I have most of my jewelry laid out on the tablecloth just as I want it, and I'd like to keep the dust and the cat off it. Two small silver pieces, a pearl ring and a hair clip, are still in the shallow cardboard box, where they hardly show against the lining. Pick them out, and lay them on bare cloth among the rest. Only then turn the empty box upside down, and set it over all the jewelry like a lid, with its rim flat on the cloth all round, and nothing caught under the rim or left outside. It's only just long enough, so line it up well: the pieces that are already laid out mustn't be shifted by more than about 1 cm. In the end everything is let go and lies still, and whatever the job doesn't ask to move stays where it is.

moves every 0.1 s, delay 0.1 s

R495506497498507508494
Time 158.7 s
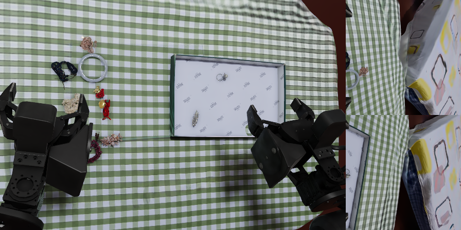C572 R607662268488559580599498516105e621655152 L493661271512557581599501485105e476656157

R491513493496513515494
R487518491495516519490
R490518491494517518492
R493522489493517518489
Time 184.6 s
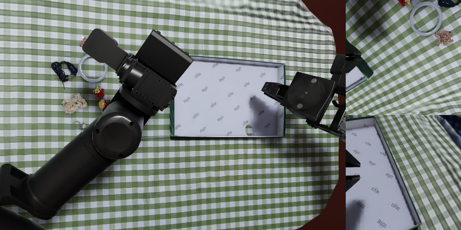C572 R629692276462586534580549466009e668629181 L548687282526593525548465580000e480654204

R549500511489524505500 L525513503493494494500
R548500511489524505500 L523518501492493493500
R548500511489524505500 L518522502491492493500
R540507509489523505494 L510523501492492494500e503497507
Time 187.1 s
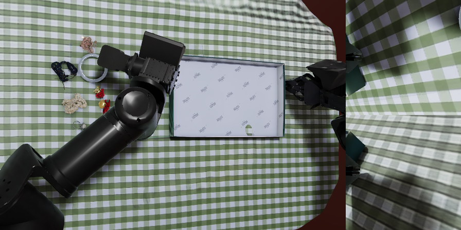C572 R656713283470591527525535410000e661637190 L563713284538591512526476593000e487651213

R491501499 L505501500
R490501499 L507501499
R491501499 L507500498
R491501499 L507499498
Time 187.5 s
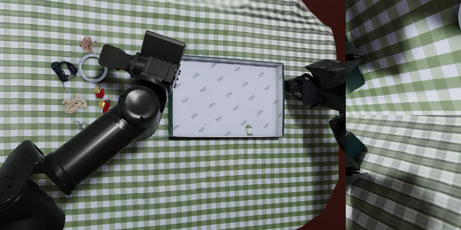C572 R656714283471592527525535410000e660637189 L563714285537592513526477594000e487650215

R491501499 L507498498
R491501499 L507498498
R491501499 L507498497
R491501499 L507498497
R491501499 L507498498
R491501499 L507498498
R491490497 L508488496501501498500
R490479496 L509477494
R491467496501498502500 L510464493501502497500
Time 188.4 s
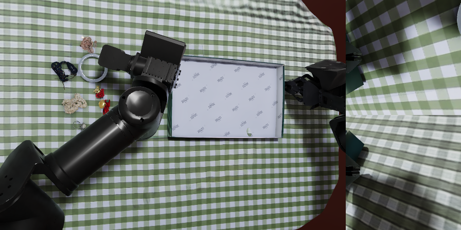C572 R655711282471592526524534409000e661637187 L563712284537592513525477594000e486650215

R491461495501498503500 L510458492501502496500
R491456494501498503500 L510452493502502495500
R491453494501498503500 L510449492502502495500e488491511
R492451494501498503500 L508447492502502496500e487487515
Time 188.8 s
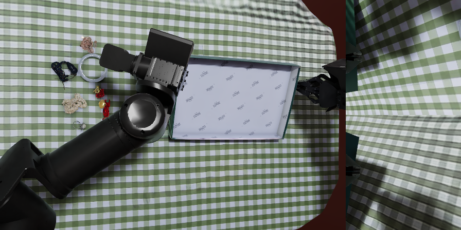C572 R655696280470592526524533409000e665633182 L563697282539591514524476594000e483649215

R494452493501498502500 L509447490501504497500
R494452493e517477490 L509449489501504496500
R494452494501498502500e519473491 L507450491502502496500
R493472495500497502500 L506469494502502497500e495489512
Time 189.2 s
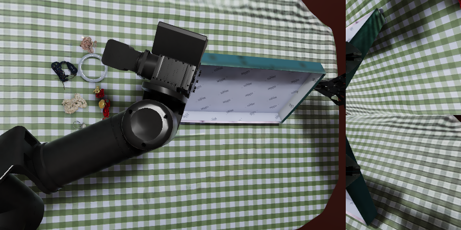C572 R655676277468591526523534409000e670628178 L563677279542590513525474593000e479645220

R494492497 L506487498502502498500e496492508
R493500498 L505498496
R493499499 L505498496
R493499499 L505498496
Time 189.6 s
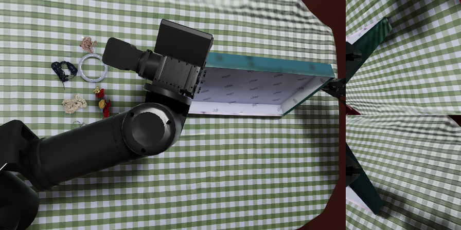C572 R655672277467591525524534409000e672624176 L563672279544589515524472593000e477642223

R493499499 L505498496
R493499499 L505498497
R493499499 L505499497
R493499500 L505499497
R493499500 L505499497
R493499500 L505499497
R493499499 L505499497
R493499499 L505499497
R489491488507503502500 L502491501505507499500
R483483477513508502500 L502483505511512499500
R478485468514510502500 L504479509514513498500
R476487468514509502500e474513440 L507482507514514497500e480485507
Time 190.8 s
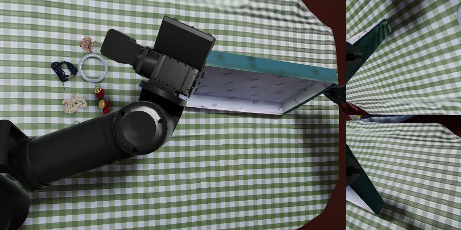C572 R653668272471587539515544412000e667628165 L562669281545587520533463587000e473641223

R473489469514507502500e470508442 L508486504514514497500e479486505
R472490469514507501500 L510488500514515497500
R471493470514507501500 L513492497513515496500
R468493471514506500500 L513493497512515495500
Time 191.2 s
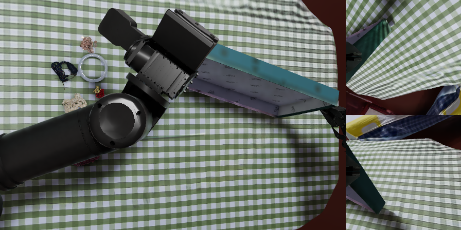C572 R649664261480577560502562421000e653633142 L561664287551581531544445571000e464636224

R466494472514506499500 L514496497512516494500
R464495473514505499500 L514499497511516494500
R461498474514504499500 L514501495510515493500
R461499475514504498500e455466458 L516501494511515492500
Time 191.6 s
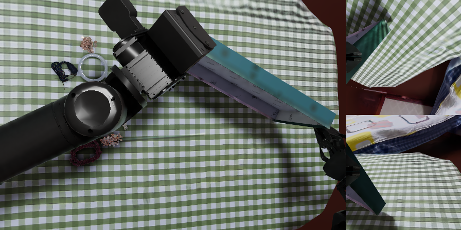C572 R643664250495564576496576435000e631631123 L561663292561571536551430551000e458634222

R459500476513505498500e460460463 L517503493511516492500
R458502475512504498500 L518505491510516492500
R465499487507501502500 L517505486504512495500
R469499491506501502500e496479489 L519505483503511495500
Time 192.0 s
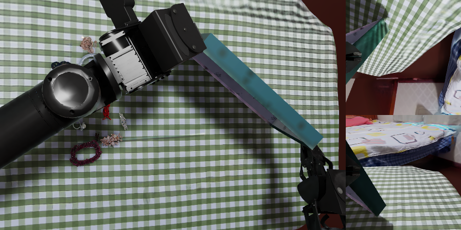C572 R635665240510551586496586449000e614619110 L562663296571559538550419531000e455632221

R471494493510502498500e500479490 L522503483506513493500
R466500491508500499500 L520506482505513494500
R472500497505498501500 L520505479501511496500
R476498498504499502500e507495498 L521504476500510496500
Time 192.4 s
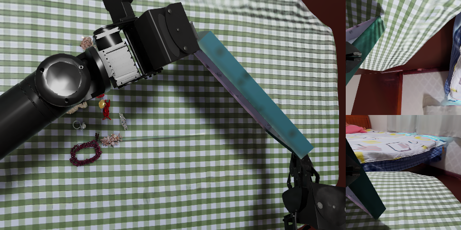C572 R630666236518542589498591458000e611612106 L563664299577551537548414520000e455631222

R478495499505499500500e511495499 L524502476502511495500e508507500
R475498499505498500500 L523503477501511496500
R478498501505498501500 L524501476500510495500
R480497501504498501500e511501501 L524499474501510495500
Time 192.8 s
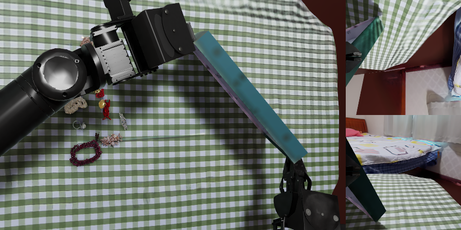C572 R627666233523537590499592462000e612610106 L563665300580548536547413514000e456632222

R481496501504498500500e518501502 L525499473500511495500
R478496502504497501500 L523501475500511496500
R479496503504497501500 L523501474500510496500
R484495505504497501500e514506504 L524502472499510496500
